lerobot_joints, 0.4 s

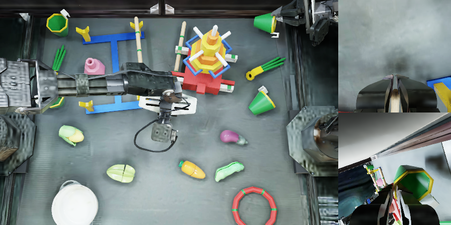R joints -102 20 29 68 73 150, 374 -343 89, 10 88 -46, -33 -41 -85, 3. L joints 11 35 -12 -4 67 109, 82 -25 32, -7 -2 -100, 13 99 -3, 1. Camera -151 -21 908, 26 0 -97, 0 -100 0
{"right_j1.pos": -101.7, "right_j2.pos": 20.4, "right_j3.pos": 28.6, "right_j4.pos": 68.5, "right_j5.pos": 72.8, "right_j6.pos": 150.5, "right_grip.pos": 5, "left_j1.pos": 11.1, "left_j2.pos": 34.6, "left_j3.pos": -11.7, "left_j4.pos": -4.2, "left_j5.pos": 66.6, "left_j6.pos": 109.4, "left_grip.pos": 2}

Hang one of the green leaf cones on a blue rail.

{"right_j1.pos": -101.6, "right_j2.pos": 19.1, "right_j3.pos": 28.3, "right_j4.pos": 69.2, "right_j5.pos": 73.3, "right_j6.pos": 149.7, "right_grip.pos": 0, "left_j1.pos": 11.1, "left_j2.pos": 34.6, "left_j3.pos": -11.7, "left_j4.pos": -4.2, "left_j5.pos": 66.6, "left_j6.pos": 109.4, "left_grip.pos": 34}
